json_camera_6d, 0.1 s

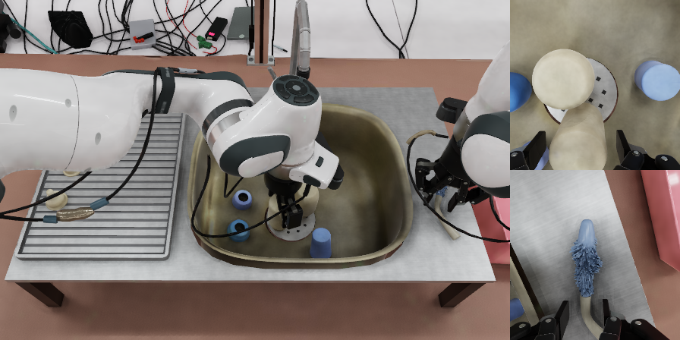R 343 59 784, -1 60 80, 95 26 -19, 40. L 53 84 899, -1 57 82, 32 78 -54, 78. Camera 873, 0 -56 -83
{"right": {"position": [0.343, 0.059, 0.784], "rotation": [0.323, -0.752, 0.575, 0.946, 0.263, -0.186], "gripper": 0.040}, "left": {"position": [0.053, 0.084, 0.899], "rotation": [0.947, -0.259, 0.192, 0.322, 0.777, -0.540], "gripper": 0.078}}

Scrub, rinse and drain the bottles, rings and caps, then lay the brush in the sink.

{"right": {"position": [0.343, 0.062, 0.787], "rotation": [0.301, -0.760, 0.576, 0.954, 0.247, -0.173], "gripper": 0.040}, "left": {"position": [0.054, 0.083, 0.898], "rotation": [0.942, -0.274, 0.192, 0.334, 0.779, -0.530], "gripper": 0.079}}
